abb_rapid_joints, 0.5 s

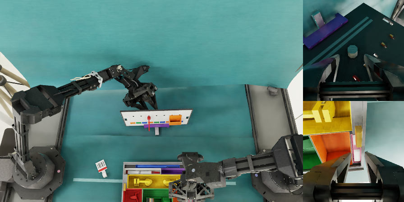R joints 6 12 25 19 58 86, -90 -128 65, -26 -9 -96, -2 -100 9, 22. L joints 47 28 0 -56 67 -6, 240 21 123, -46 -62 -63, 0 -71 70, 41. Camera -147 -4 1031, 42 3 -91, 2 -100 -2
T_ROB_R: MoveAbsJ [5.6,11.8,25.0,19.5,58.4,85.6], vmax, fine, tool0;
T_ROB_R: g_MoveTo 21.9;
T_ROB_L: MoveAbsJ [46.8,28.3,-0.3,-56.2,67.4,-5.9], vmax, fine, tool0;
T_ROB_L: g_MoveTo 41.0;

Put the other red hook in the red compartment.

T_ROB_R: MoveAbsJ [5.7,8.6,22.7,18.2,63.2,87.8], vmax, fine, tool0;
T_ROB_R: g_MoveTo 21.6;
T_ROB_L: g_MoveTo 40.2;
